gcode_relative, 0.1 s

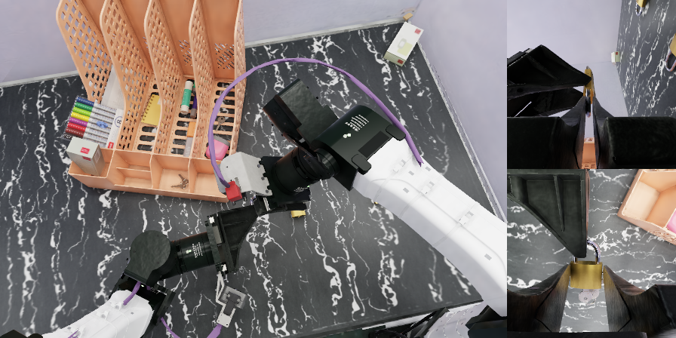R 297 -55 167, -6 60 -79, 100 9 -1, 37. L 279 -31 154, 8 -100 -5, 6 6 -100, 5. Camera 146 -3 753, 34 -6 -94, -20 -98 -1

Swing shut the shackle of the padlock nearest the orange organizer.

T1 G91 G1 X0.4 Y-0.5 Z0.1 A0.0 B0.0 C0.0 S0.0
T2 G91 G1 X0.0 Y-1.2 Z0.0 A0.1 B-0.9 C-0.2 S0.0
